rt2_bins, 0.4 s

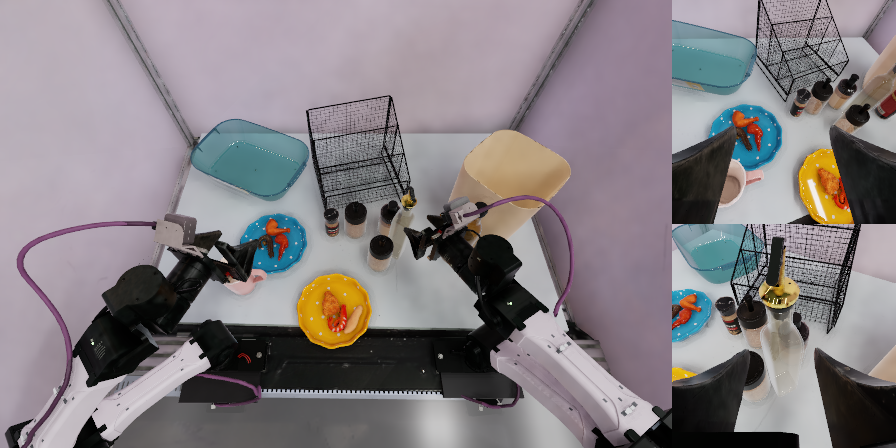R 249 -159 222, 86 49 -10, 49 -87 -1, 60. L 167 224 310, 93 -36 -10, -34 -92 19, 86. Camera -124 8 849, 51 3 -86, 1 -100 -3

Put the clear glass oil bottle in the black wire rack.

0 134 131 129 128 128 128 77 128 128 128 128 128 128 0
